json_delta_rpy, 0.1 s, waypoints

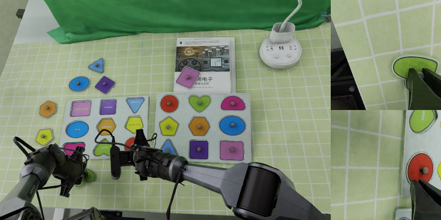R 220 190 30, 33 33 -88, 92 9 38, 4. L 142 365 17, -1 0 -100, 99 -16 -1, 12. Camera 1 -5 837, 41 13 -90, 6 -99 -12

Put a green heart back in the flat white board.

{"right": {"position": {"x": -2.0, "y": -5.9, "z": -14.4}, "rotation": {"roll": -1.0, "pitch": 0.7, "yaw": -0.8}}, "left": {"position": {"x": -0.5, "y": -0.6, "z": 7.2}, "rotation": {"roll": -0.1, "pitch": 0.4, "yaw": -0.8}, "grip": 0.04}}
